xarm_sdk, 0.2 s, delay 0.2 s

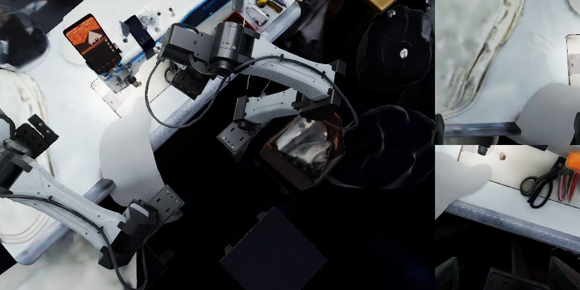R 157 -123 278, 38 15 -91, 30 -95 -3, 69. L 284 253 308, 47 -1 -88, -2 -100 0, 98. Camera -117 42 1075, 13 -12 -98, -70 -72 0
right.set_servo_cartesian([157.3, -122.6, 278.4, -178.0, -23.9, 16.7])
right.set_gripper_position(599)
left.set_servo_cartesian([283.6, 253.3, 308.2, -179.7, -28.3, -1.5])
left.set_gripper_position(850)

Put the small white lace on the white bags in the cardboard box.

right.set_servo_cartesian([147.3, -82.4, 258.3, -177.0, -21.7, 21.6])
right.set_gripper_position(530)
